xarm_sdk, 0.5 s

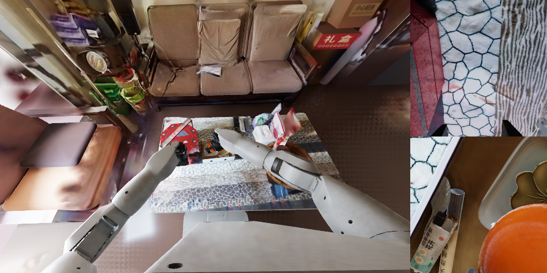R 572 -17 114, -1 -1 -100, 81 58 -1, 5. L 443 206 208, 0 0 -100, -99 -10 0, 32. Base. Camera 158 59 997, 52 1 -86, -1 -100 -2
right.set_servo_cartesian([572.3, -17.5, 114.4, -179.2, 0.4, 125.5])
right.set_gripper_position(52)
left.set_servo_cartesian([443.2, 205.9, 208.4, 179.8, 0.2, -84.1])
left.set_gripper_position(299)
base.move(0.0, 0.0, 0.0)

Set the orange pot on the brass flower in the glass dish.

right.set_servo_cartesian([583.6, -7.6, 109.7, -179.3, 0.3, 125.2])
right.set_gripper_position(0)
left.set_servo_cartesian([443.3, 206.0, 208.4, 179.8, 0.2, -84.1])
left.set_gripper_position(300)
